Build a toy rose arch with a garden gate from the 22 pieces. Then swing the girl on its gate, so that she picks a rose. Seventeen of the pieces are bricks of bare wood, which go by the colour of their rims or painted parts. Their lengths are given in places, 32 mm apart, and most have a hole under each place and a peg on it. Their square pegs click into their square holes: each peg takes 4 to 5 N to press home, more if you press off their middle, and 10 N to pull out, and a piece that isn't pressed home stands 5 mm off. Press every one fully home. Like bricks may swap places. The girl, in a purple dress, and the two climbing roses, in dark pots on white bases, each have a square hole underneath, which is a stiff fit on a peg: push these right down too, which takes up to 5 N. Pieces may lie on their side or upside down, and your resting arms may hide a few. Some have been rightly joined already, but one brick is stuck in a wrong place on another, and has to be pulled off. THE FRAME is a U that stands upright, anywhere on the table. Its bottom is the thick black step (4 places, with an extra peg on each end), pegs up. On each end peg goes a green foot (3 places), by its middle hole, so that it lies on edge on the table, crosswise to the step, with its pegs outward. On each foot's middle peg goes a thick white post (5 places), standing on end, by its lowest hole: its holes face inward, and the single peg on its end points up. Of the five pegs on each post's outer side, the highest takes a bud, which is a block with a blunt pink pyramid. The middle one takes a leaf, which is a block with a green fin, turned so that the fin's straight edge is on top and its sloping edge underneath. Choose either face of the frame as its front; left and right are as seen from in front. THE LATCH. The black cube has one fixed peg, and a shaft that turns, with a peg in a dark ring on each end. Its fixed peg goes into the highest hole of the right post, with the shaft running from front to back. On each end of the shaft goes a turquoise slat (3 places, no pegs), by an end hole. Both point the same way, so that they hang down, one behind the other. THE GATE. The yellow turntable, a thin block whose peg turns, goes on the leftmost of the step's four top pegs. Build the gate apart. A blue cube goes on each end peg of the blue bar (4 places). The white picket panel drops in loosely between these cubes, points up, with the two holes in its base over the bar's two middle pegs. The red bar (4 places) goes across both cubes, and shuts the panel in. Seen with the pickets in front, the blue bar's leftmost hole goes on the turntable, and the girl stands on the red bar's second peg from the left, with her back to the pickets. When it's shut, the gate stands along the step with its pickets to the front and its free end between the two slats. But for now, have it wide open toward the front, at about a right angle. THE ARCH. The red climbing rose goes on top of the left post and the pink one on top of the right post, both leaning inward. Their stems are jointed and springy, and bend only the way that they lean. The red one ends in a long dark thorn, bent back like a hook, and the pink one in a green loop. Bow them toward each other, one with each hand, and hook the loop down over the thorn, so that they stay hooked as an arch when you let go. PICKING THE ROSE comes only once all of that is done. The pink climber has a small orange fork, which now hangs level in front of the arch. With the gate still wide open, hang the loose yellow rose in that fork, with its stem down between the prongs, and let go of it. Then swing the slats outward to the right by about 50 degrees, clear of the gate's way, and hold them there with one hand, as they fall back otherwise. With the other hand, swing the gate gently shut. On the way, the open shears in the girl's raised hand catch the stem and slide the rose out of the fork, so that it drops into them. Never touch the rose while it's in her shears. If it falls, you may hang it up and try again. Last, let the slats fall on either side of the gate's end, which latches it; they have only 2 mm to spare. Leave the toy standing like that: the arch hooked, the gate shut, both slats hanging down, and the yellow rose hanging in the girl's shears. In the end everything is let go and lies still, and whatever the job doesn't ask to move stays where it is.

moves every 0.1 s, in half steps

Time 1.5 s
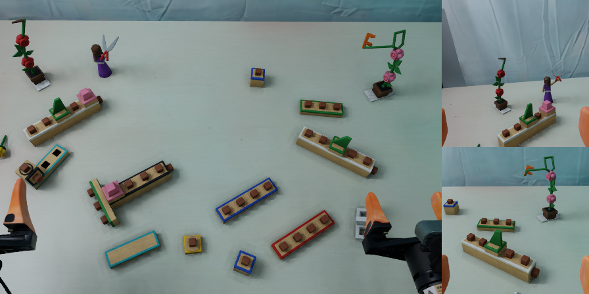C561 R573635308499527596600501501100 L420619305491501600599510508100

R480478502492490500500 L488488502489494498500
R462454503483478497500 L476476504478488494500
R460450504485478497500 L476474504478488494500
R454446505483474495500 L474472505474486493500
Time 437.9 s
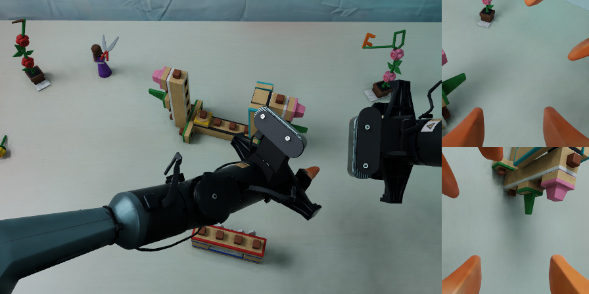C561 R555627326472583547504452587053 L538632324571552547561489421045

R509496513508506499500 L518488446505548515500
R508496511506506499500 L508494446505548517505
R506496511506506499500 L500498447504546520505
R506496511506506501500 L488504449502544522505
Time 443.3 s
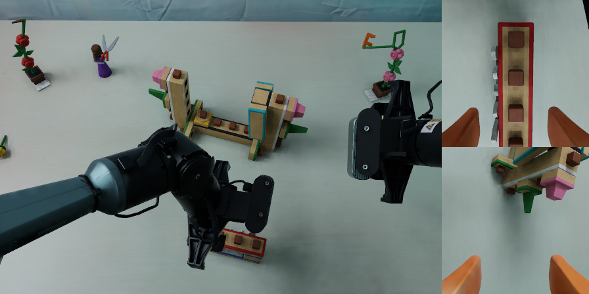C561 R555627326473583548503451587053 L509654300524597493478499402052

R506496511506506501500 L507528493
R506496511504506501500 L507524497
R504496511504506501500 L510520498
R506496511506506501500 L508516499
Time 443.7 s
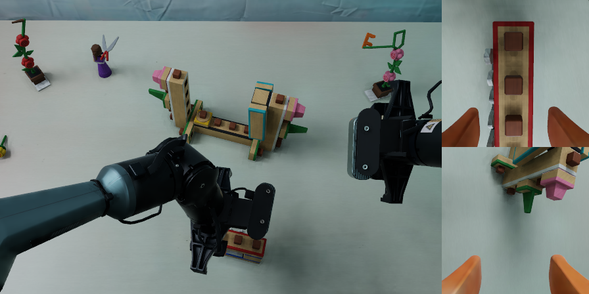C561 R555627326473583548503451587053 L509658300524597494478499403052

R506496509506506501500 L507514497
R506496511506504501500 L507514497
R506496511504504501500 L507516497
R506496511506506501500 L507510497
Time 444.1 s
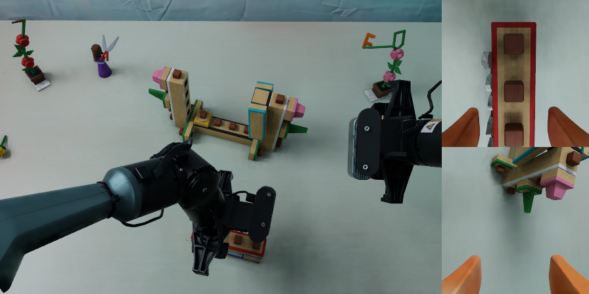C561 R555627326473583548503451587053 L510660299524597494478499403052

R504496509504506501500 L506508497
R504496509504506501500 L506506497
R504496509504506501500 L506508497
R506496511504506501500 L506508497
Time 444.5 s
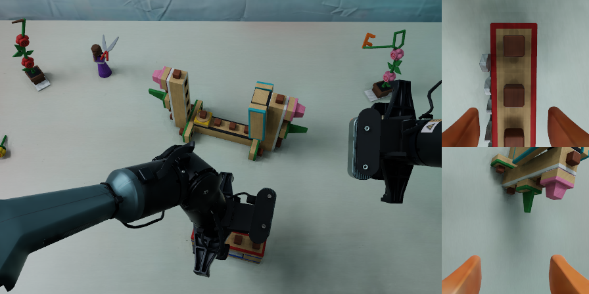C561 R555627326473583548503451587053 L510662299524597494478499403052

R506496511504506501500 L506506497497500496485
R506496511506506501500 L506502497497500496485
R504496509506504501500 L504500497499500496493
R504496509504504501500
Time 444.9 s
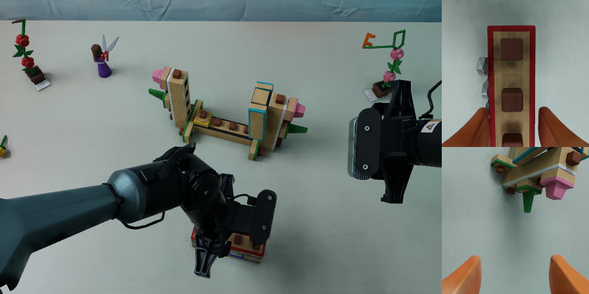C561 R555627326473583548503451587053 L511662299524597493477499403038

R504496509504504501500
R504496509506506501500
R504496509504506501500 L502498500500498498462
R504496511504506501500 L502496500500498498462
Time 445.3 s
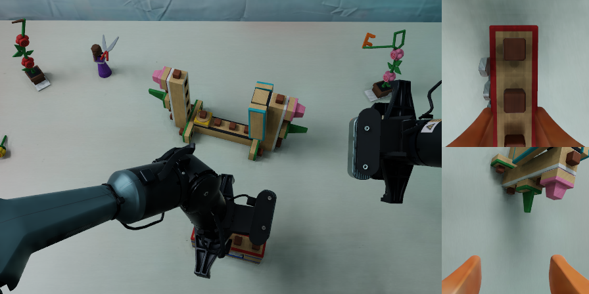C561 R555627326473583548504451587053 L511663299525597493477499403031

R506496511506506501500 L502498500500498498470
R506496511506506501500 L502498500498498498470
R506498511506506501500 L502498500498498500470
R506496511506504501500
R506496511506504501500
R504498509504504501500
R504496509504506501500
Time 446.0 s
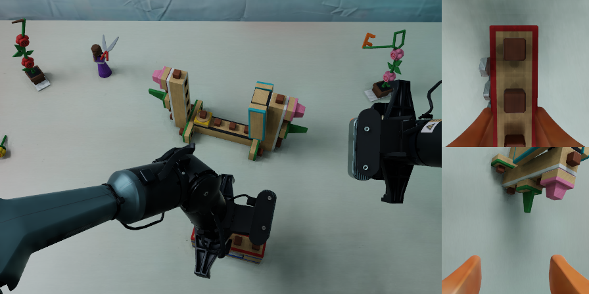C561 R555627326473583548503451587053 L511663299525597493477499403031

R504496509504506501500
R504496509504506501500
R506496511504506501500
R506496511504506501500
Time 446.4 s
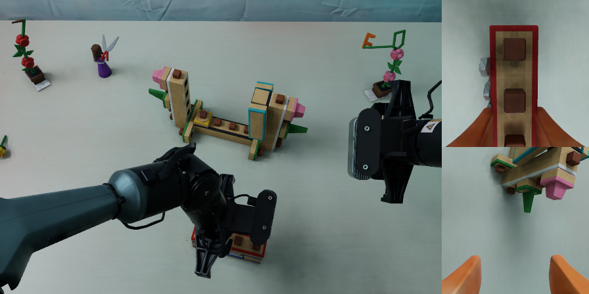C561 R555627326473583548503451587053 L511663299525597493477499403031

R506496511504506501500
R504496509504506501500
R504496509504506501500
R504496509504506501500
R506498511506506501500
R506496511506504501500
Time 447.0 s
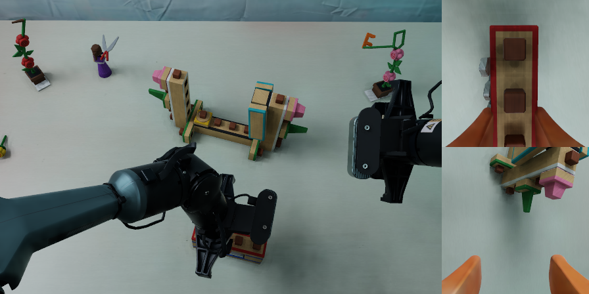C561 R555627326473583549504450587053 L511663299525597493478499403031

R506498509504504501500
R503498507
R503498507
R503498507
R503498507
R503498507
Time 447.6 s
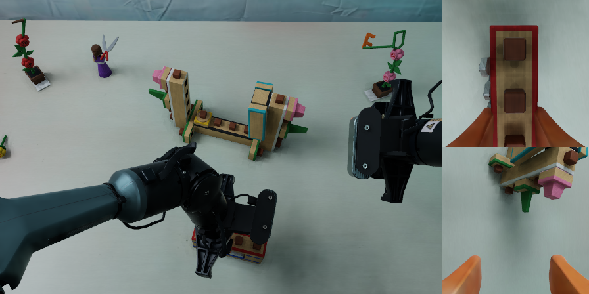C561 R556627327473583549504450586053 L511663299525597493478499403031

R503498506
R503500504
hold
hold
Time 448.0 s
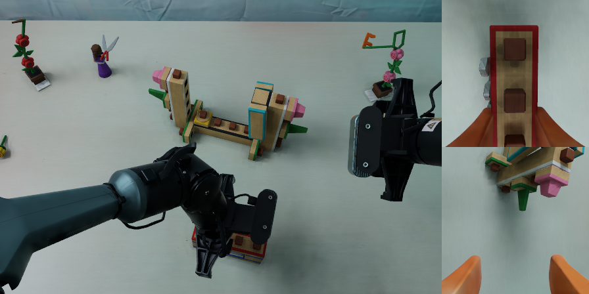C561 R556627327473582550505449586053 L511663299525597493478499403031

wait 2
L500480500
L498460500
L506436509502498498490
L509418517505496495490
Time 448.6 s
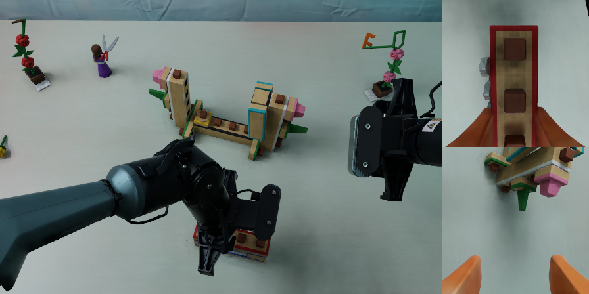C561 R556627327473582550505449586053 L512657299525596492478498402031

L512424518505496495490
L514430532507488493490
L516432544509482492490
L520430553508478490490
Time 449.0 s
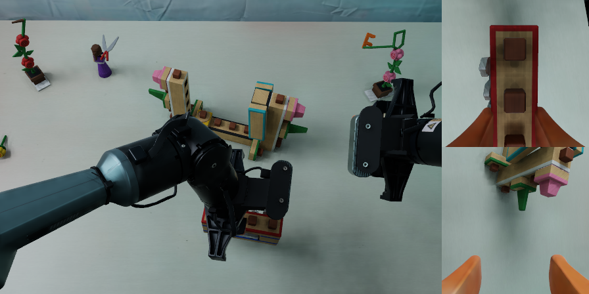C561 R556627327473582550505449586053 L516645304529596497484501401031

L521430559510476488490
L520434563508474488490
L518440562508472490490
L513444567506470491490
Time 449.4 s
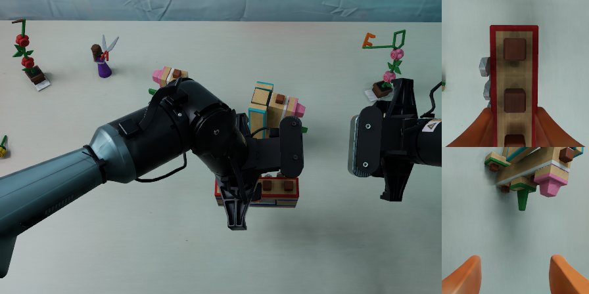C561 R556627327473582550505449586053 L520633314536593506499507400031

L511448569506468491490
L508456564504470491490
L504458566504468491490
L501456571502464489490
